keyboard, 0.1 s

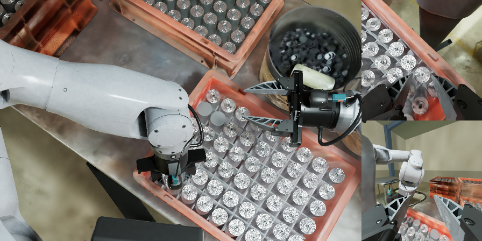R 125 697 245, -99 2 11, 11 0 99, 48. L -17 897 139, 5 95 -31, -98 -1 -18, 40. Camera 999, 0 96 29, 100 0 0

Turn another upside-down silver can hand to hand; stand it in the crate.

R> x1 L> d1 r3 w6 i1 x1
